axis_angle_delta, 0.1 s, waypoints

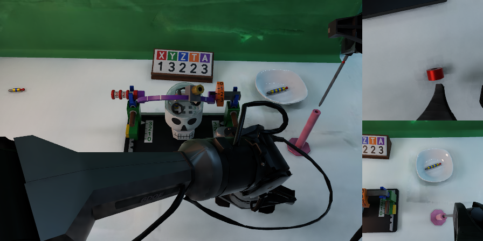R 420 -240 274, 65 1 -76, 2 -100 0, 12. L 274 -91 48, 29 -15 -95, -20 -97 9, 38. Camera 17 30 537, 67 -1 -75, 1 -100 3

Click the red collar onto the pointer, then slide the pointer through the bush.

right position: 0.0 0.0 0.0; rotation: 0.71 0.60 -0.37 0.3; gripper: 0.0
left position: 0.2 0.8 0.6; rotation: 0.46 -0.19 0.87 5.5; gripper: 4.0
